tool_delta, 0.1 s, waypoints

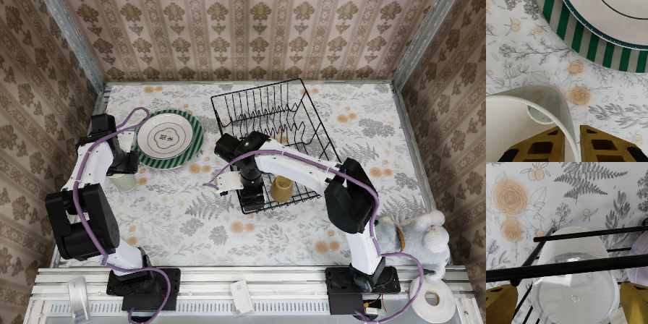R 17 891 400, -1 100 0, -15 0 99, 73. L -352 890 484, -1 96 29, 100 1 1, 6. Camera 992, 0 87 49, 100 0 0

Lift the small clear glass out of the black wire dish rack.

R500503510501498499460 L502499498500500500530
